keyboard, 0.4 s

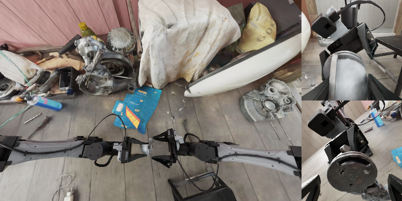R 13 494 -47, -100 4 4, 5 58 81, 91. L -38 488 -55, 100 1 -3, -3 0 -100, 45. Camera 713, -2 94 34, 100 2 0

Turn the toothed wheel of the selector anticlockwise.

R> a2 w1 L> x45
